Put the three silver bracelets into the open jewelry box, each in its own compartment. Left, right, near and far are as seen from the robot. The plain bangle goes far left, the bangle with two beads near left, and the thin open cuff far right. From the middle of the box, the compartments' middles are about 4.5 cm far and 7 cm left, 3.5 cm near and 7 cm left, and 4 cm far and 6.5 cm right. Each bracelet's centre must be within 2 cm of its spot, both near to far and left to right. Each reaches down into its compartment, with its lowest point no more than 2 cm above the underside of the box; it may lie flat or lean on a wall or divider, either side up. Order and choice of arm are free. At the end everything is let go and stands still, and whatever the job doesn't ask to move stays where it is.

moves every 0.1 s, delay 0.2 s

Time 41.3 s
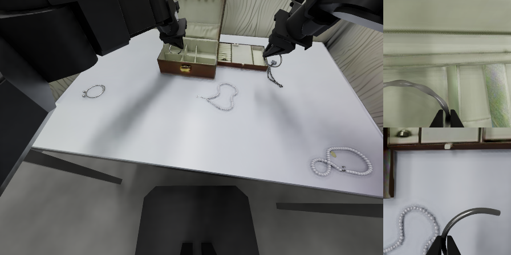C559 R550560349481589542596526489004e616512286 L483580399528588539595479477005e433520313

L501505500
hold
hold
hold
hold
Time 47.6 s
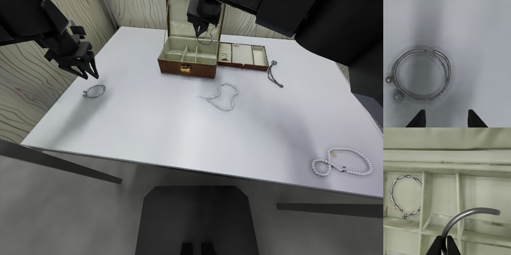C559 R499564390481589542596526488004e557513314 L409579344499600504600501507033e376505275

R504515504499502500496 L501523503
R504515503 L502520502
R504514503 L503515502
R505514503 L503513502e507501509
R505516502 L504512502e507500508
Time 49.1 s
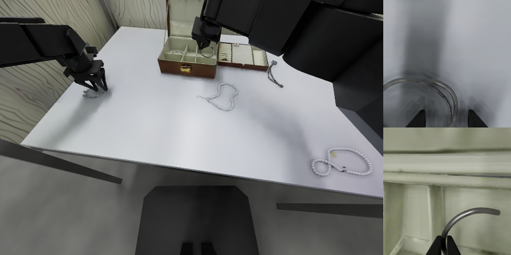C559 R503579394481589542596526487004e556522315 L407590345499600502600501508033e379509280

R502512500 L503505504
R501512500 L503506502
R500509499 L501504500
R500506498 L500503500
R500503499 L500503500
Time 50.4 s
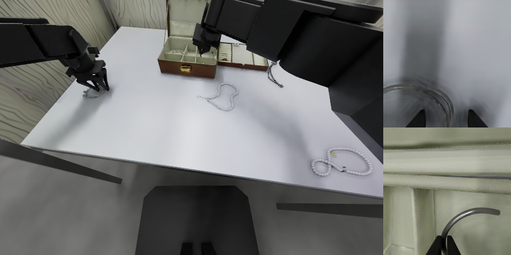C559 R503583394482589542596526487004e555524315 L408591345499600501600501508033e380509281

R499500500500500500514 L500501500499500500467
R500500500500500500508 L500500500499500500467
R502486500500500500506 L499499500500500500481
R504472501 L498497499500500500492
R507460497501500499500 L499497499500500500492
R512452495 L498497499500500500492
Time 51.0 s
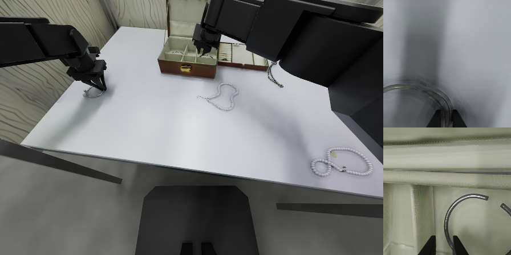C559 R503582393482590539596526486013e557522315 L409591346499600501600501508009e380509282

R514457492502500499500 L498497500
R516471481501500497500 L501488501500501499492
R515480472501499496500 L504480502501501498492
R515485466500498496500e533496493 L506474505502502497493
R510488477e523498495 L505477505502502498493
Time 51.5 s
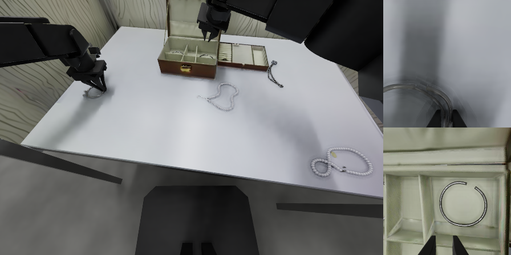C559 R510567386488590542597521484013e565515313 L409590345500600499600500507009e380508282

R510488480501498499500 L508471506503503497493
R518489475500500498500 L512464506502504495493
R526488471500500497500 L515455510504504494493
R519488482 L510466508504503496493
R519490484501499497500 L515473508503503496493
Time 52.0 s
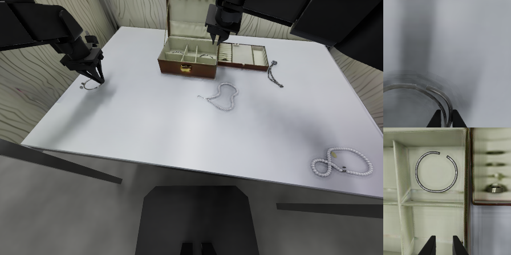C559 R518564374494591541597515483013e576513311 L413578347506600499600494503009e380504281

R525494482500499496500 L523473509501504495493e509484505
R535493480500500496500 L529465514503506494493e513480508
R529493489 L516471514504504498493
R526493489500500497500 L516485512502503497493
R528494486500500496500 L523490513501503496493
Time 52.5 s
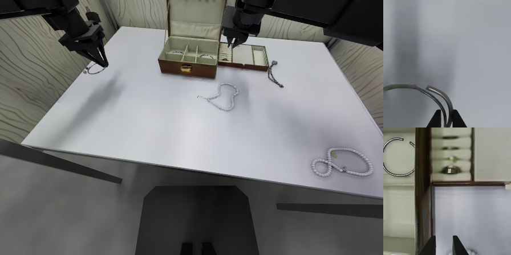C559 R531562367499591542598510482013e588510306 L424566352515599501599485495009e384499283

R537492485501501496500 L534490516501504495493
R529493490 L525492511501503496493
R527494489500501497500 L523495511502503497493
R530494487500500496500 L526496513501503496493
R538493485501500495500 L536496516501504495493
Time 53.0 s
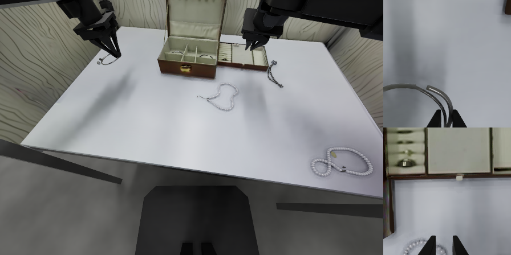C559 R542562361504592540598504481013e597507300 L435564357521598501597479490009e390498289

R529493491501501497500 L525496512501503496493
R512495495 L523496511501503496493
R501495499 L526496514501502495493
R500495499 L535496517501503495493
R501495500 L525496511501503497493
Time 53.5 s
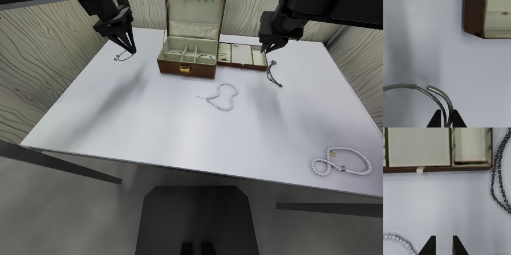C560 R557561357508591540598500481013e609504296 L453563362528596500595472486009e402499294

R501495500 L523496512501503497493e512510511
R501495500 L526496514501502495493e514513512
R501496500 L534498518502502494493
L526496510501503496493
L524493511501503496493
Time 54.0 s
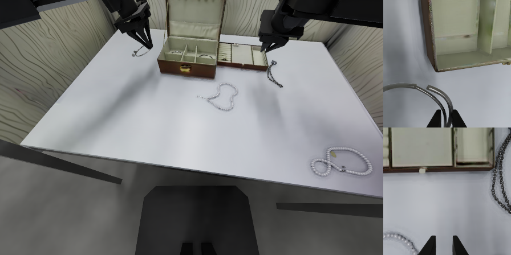C560 R557560357508591541598500482013e609503296 L467563368534594499592466480009e411503301

L525494515501502495493
L530497517501502495493
L526498510500503497493
L519497508500502497493e515508507
L513495510501501497493e511508505
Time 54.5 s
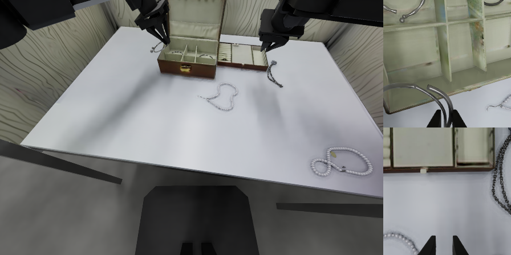C559 R552560357508591541598500481013e603503296 L477563374540592498588461473009e416506307

L514497510501500497493
L514497507501501498493
L512496506
L508496506501501499493
L506497505
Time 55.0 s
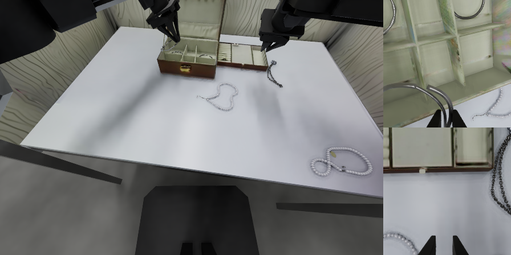C560 R557559357508591541598500482013e609503296 L488561376544590498586457472009e428508309

L506497504500500499493
L507498504500501498493
L508497504
L505498503
L502497501
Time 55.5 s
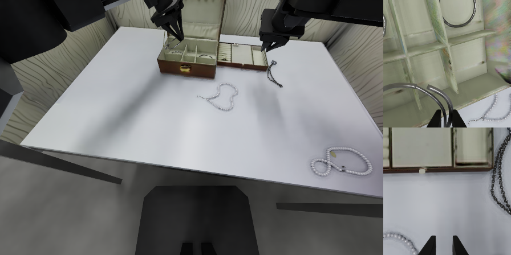C560 R557559357508591541598500482013e609503296 L491561378545589497585456471009e431509310

L500497501
L499497501
L499497500
L500497500
L500497500
L499498500
hold
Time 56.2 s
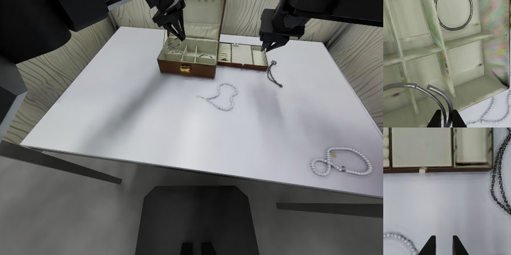C560 R557559357508591541598500482013e609503296 L492561379546589497585455471009e432510311

hold
L497506500
L494514499
L491524497500499500493
L487529496
L486527495
L491516496
L495513497
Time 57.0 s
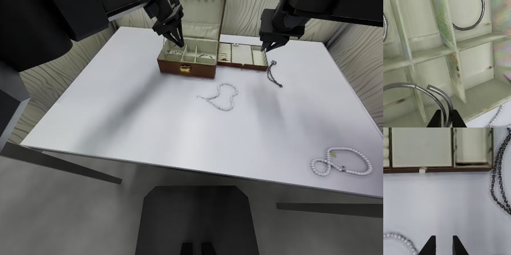C560 R557559357508591541598500482013e609503296 L489569378547588498584454472009e430513310

L495513498
L493516498
L492516499
L491514500
L491514501
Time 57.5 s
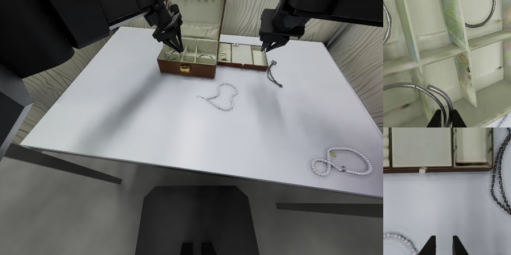C560 R557559357508591541598500482013e609503296 L489573377548588497583454470009e429516310

L490514501
L489514502
L490510502
L490508502
L492506501
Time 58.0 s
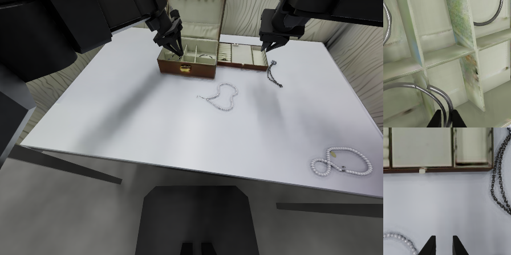C560 R557559357508591541598500482013e609503296 L489576377548588497583454470009e429517310

L492506501
L492506501
L492506501
L493505501
L494504501
L497502501
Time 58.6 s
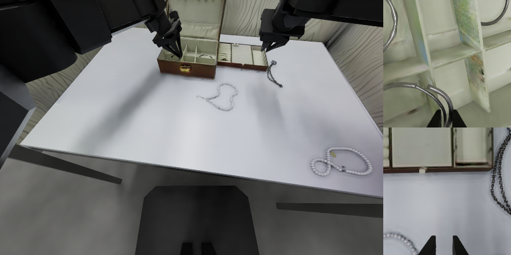C560 R557559357508591541598500482013e609503296 L488577378547588497584455470009e429518310

hold
hold
hold
L500500500500500500514
L500500500500500500510
L500500500500500500508
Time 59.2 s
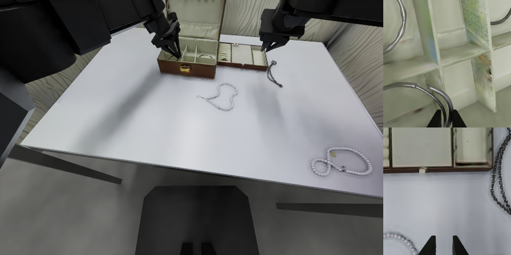C560 R557559357508591541598500482013e609503296 L487577378546589497584455471009e429518310

hold
hold
hold
L500487500
L499475501
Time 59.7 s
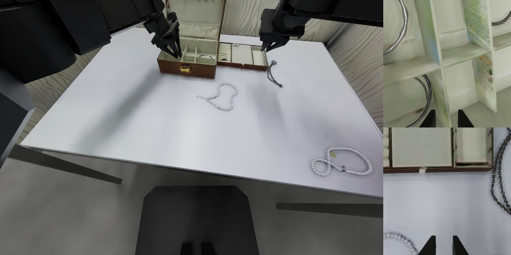C560 R557559357508591541598500482013e609503296 L487577378546589498584455471017e428517310

L500464499504499501500
L501455498508497502500
L505463491511499505500
L510476488514499508500
L513484482514500508500
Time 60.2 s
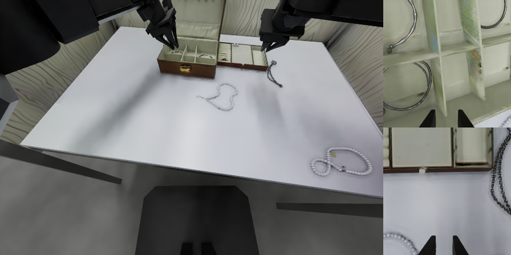C560 R557559357508591541598500482013e609503296 L483566379541591508589462475017e424511308

L513485480513500508500
L511483481514499509500
L512482482514499509500e494491496
L513483479514500508500e497493497
L515484480513499506500
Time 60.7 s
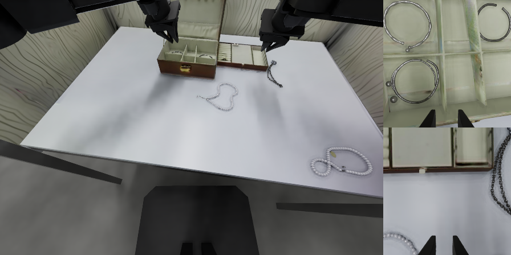C560 R557559357508591541598500482013e609503296 L484561375522591534596485478017e419504305

L512483481513499508500
L512481483515499509500
L514489485509502505500
L517496487502505501500
L513497493500504500500
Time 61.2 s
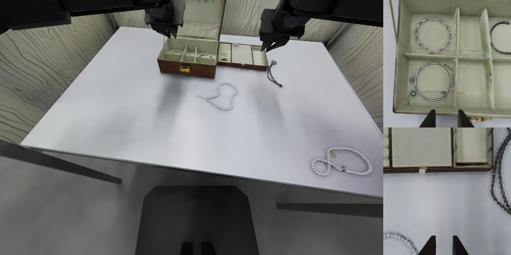C560 R557559357508591541598500482013e609503296 L484555370508584554599501485017e419501305

L510497495
L510497495
L510496495
L509496495
L506496497
L502498499
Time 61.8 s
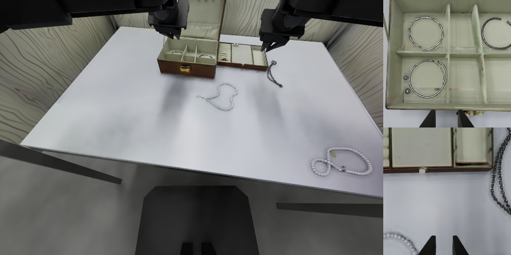C560 R557559357508591541598500482013e609503296 L487555368509584554598501482017e420501305

hold
hold
hold
hold
hold
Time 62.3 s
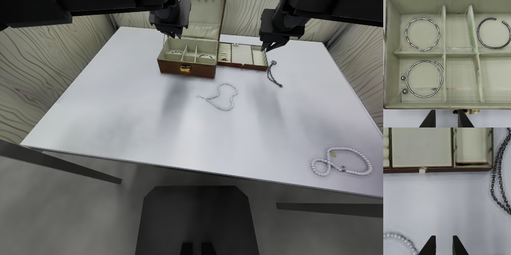C560 R557559357508591541598500482013e609503296 L488554368509583554598501482017e420500305

hold
hold
hold
hold
hold
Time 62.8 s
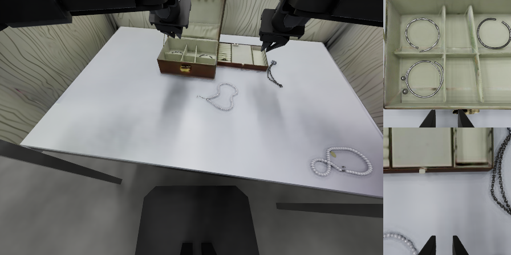C560 R557559357508591541598500482013e609503296 L488554368509583554598501482017e420500305

hold
hold
hold
hold
hold
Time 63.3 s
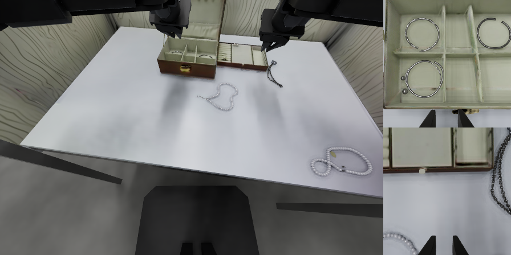C560 R557559357508591541598500482013e609503296 L488554368509583554598501482017e420500305

done
